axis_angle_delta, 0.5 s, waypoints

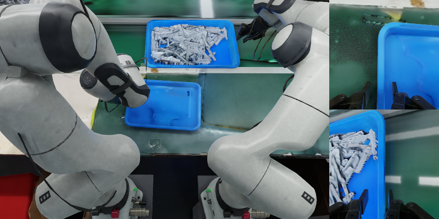R 750 -356 56, 21 38 -90, 0 -92 -39, 38. L 397 191 31, 32 -20 -93, -7 -98 18, 39. Camera -119 16 923, 47 1 -88, 1 -100 -1

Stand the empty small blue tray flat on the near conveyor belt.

right position: 0.0 0.0 0.0; gripper: 3.8
left position: 0.1 0.1 -0.1; rotation: 0.87 0.49 0.01 0.8; gripper: 0.0
